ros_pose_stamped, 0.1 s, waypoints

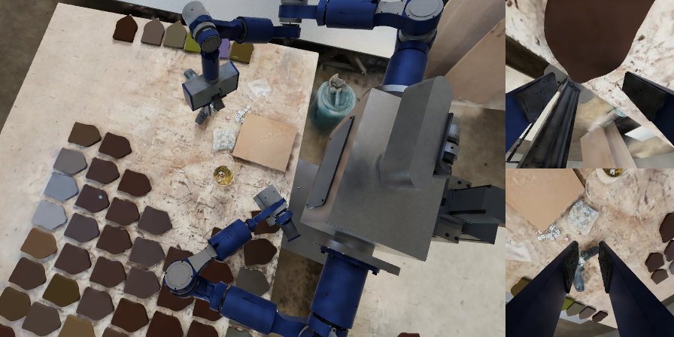R 467 -105 211, 10 11 -99, 57 81 14, 24. L 115 126 31, -7 -7 -99, 75 -66 -1, 86. Camera 210 184 1001, 7 -19 -98, -93 -37 0
right_pose: {position: {x: 0.4675, y: -0.1053, z: 0.2109}, orientation: {x: 0.302, y: 0.950, z: 0.066, w: 0.030}}
right_gripper: {position: 0.0243}
left_pose: {position: {x: 0.1151, y: 0.1255, z: 0.0308}, orientation: {x: 0.911, y: 0.410, z: -0.047, w: 0.017}}
left_gripper: {position: 0.0860}

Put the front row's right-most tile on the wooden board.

right_pose: {position: {x: 0.4642, y: -0.1016, z: 0.2093}, orientation: {x: 0.301, y: 0.951, z: 0.068, w: 0.027}}
right_gripper: {position: 0.0244}
left_pose: {position: {x: 0.1162, y: 0.1275, z: 0.0192}, orientation: {x: 0.912, y: 0.407, z: -0.049, w: 0.016}}
